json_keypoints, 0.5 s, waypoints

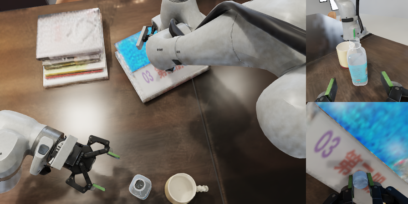R 595 -96 45, 0 -1 -100, 94 -34 1, 31. L 223 134 128, -48 -84 -26, -87 50 0, 88. Camera 115 36 848, 39 -5 -92, -13 -99 0
{"right": {"points": [594.4, -95.5, 165.5, 570.9, -87.8, 45.3, 618.9, -104.9, 45.6]}, "left": {"points": [281.1, 234.2, 159.8, 176.6, 160.8, 128.5, 269.8, 107.0, 128.4]}}

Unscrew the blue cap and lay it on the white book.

{"right": {"points": [595.2, -95.5, 198.8, 547.8, -79.3, 78.8, 642.5, -113.0, 78.9]}, "left": {"points": [281.2, 234.2, 159.7, 176.7, 160.7, 128.4, 270.0, 107.0, 128.3]}}
